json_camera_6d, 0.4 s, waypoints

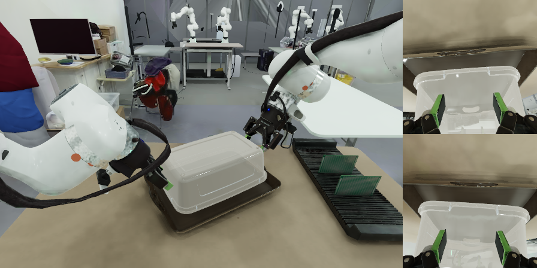R 176 53 785, -51 84 18, 48 46 -75, 74. L -108 131 651, 46 60 65, -47 -45 76, 74. Camera 515, 1 -88 -47
{"right": {"position": [0.176, 0.053, 0.785], "rotation": [0.715, 0.293, 0.635, 0.480, 0.455, -0.750], "gripper": 0.074}, "left": {"position": [-0.108, 0.131, 0.651], "rotation": [-0.749, 0.659, -0.075, -0.473, -0.451, 0.757], "gripper": 0.074}}

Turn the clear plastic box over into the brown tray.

{"right": {"position": [0.159, 0.082, 0.786], "rotation": [0.689, 0.309, 0.655, 0.499, 0.454, -0.739], "gripper": 0.074}, "left": {"position": [-0.097, 0.153, 0.660], "rotation": [-0.729, 0.680, -0.073, -0.497, -0.453, 0.740], "gripper": 0.073}}
